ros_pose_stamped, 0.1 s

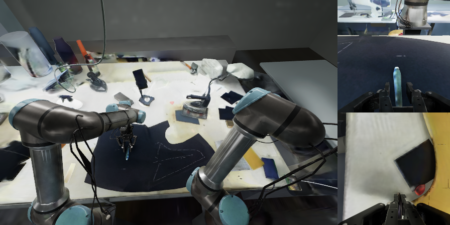R 497 -679 17, -1 0 -100, -3 100 0, 8. L 392 201 20, -74 0 -67, 0 100 0, 37. Camera -51 -59 907, 65 -3 -76, -6 -100 -1
right_pose: {position: {x: 0.4969, y: -0.6793, z: 0.0169}, orientation: {x: 0.017, y: -1.000, z: 0.000, w: 0.003}}
right_gripper: {position: 0.0082}
left_pose: {position: {x: 0.3918, y: 0.2014, z: 0.0202}, orientation: {x: 0.000, y: -0.913, z: -0.001, w: 0.408}}
left_gripper: {position: 0.0367}

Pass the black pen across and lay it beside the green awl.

right_pose: {position: {x: 0.4971, y: -0.6784, z: 0.0285}, orientation: {x: 0.017, y: -1.000, z: -0.001, w: 0.003}}
right_gripper: {position: 0.0000}
left_pose: {position: {x: 0.3912, y: 0.2013, z: 0.0270}, orientation: {x: 0.000, y: -0.913, z: -0.002, w: 0.408}}
left_gripper: {position: 0.0364}
